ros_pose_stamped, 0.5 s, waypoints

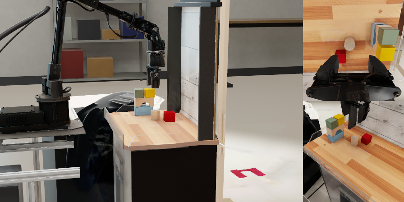R 314 69 119, 2 2 -100, 5 100 2, 55. Camera -47 -1340 357, 24 95 -20, 97 -24 -1
pose: {position: {x: 0.3137, y: 0.0690, z: 0.1192}, orientation: {x: 0.025, y: 1.000, z: 0.009, w: 0.011}}
gripper: {position: 0.0546}

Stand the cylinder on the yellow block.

pose: {position: {x: 0.3179, y: 0.0593, z: 0.0220}, orientation: {x: 0.017, y: 1.000, z: 0.004, w: 0.005}}
gripper: {position: 0.0555}
